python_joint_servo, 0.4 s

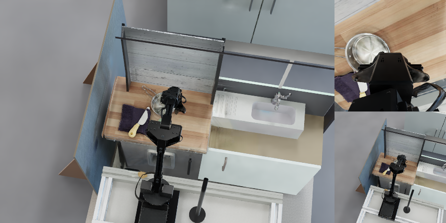R joints -2 18 18 -1 49 23, 335 -6 41, 2 -1 -100, -42 -91 0, 25. Camera -431 -105 1793, 39 6 -92, 16 -99 0
arm.servo_j([-0.029, 0.322, 0.313, -0.020, 0.855, 0.401])
arm.gripper.move(0.025)

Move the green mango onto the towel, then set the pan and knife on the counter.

arm.servo_j([-0.031, 0.360, 0.325, -0.020, 0.813, 0.393])
arm.gripper.move(0.023)
